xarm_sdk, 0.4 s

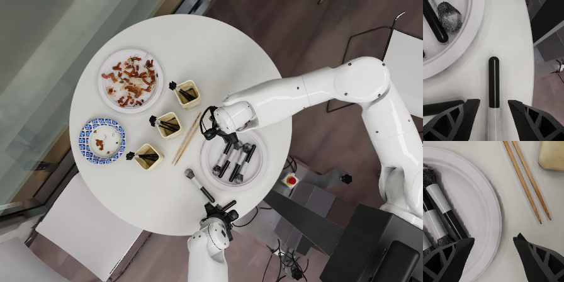R 481 -125 102, 8 15 -99, 89 -45 0, 41. L 316 128 66, -11 -23 -97, -89 45 -1, 29. Camera 457 -30 1112, 3 -5 -100, -87 -49 0
right.set_servo_cartesian([481.4, -124.8, 102.4, 180.0, -9.8, 63.4])
right.set_gripper_position(488)
left.set_servo_cartesian([316.2, 128.3, 65.9, -179.6, -14.8, -116.9])
left.set_gripper_position(345)

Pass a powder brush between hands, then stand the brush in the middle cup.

right.set_servo_cartesian([481.1, -123.3, 122.0, 181.9, -10.5, 63.2])
right.set_gripper_position(493)
left.set_servo_cartesian([311.4, 125.5, 24.2, -179.7, -14.7, -117.0])
left.set_gripper_position(356)
